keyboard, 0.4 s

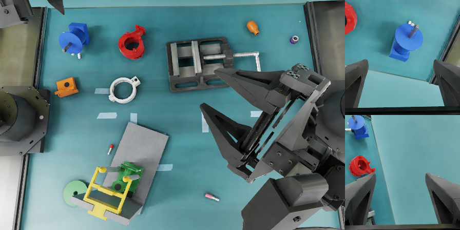R 51 298 99, -72 26 65, 24 -78 58, 53. L -272 409 306, -3 100 2, -96 -2 -27, 71. Camera 673, -2 97 23, 100 2 0

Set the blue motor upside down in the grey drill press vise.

L> a13 f29 w31 k2 e6 l1
